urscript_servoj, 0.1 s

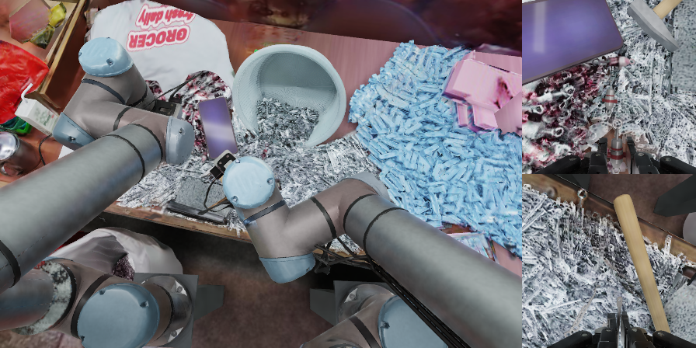R joints 120 -96 142 -149 -95 14, 280 35 65, 24 3 -97, -27 96 -4, 8. L joints 76 -90 130 -130 -91 -94, 416 283 69, -1 0 -100, -99 15 1, 21. Camera 73 -9 753, 35 4 -94, 4 -100 -3
servoj([2.0866, -1.6704, 2.4824, -2.6013, -1.6567, 0.2406]) # right
rq_move(233) # right
servoj([1.3259, -1.5770, 2.2751, -2.2607, -1.5797, -1.6492]) # left
rq_move(193) # left

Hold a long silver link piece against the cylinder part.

servoj([2.1358, -1.6627, 2.4200, -2.6222, -1.6036, 0.1452]) # right
rq_move(254) # right
servoj([1.4810, -1.6402, 2.2794, -2.1940, -1.7078, -1.4822]) # left
rq_move(254) # left
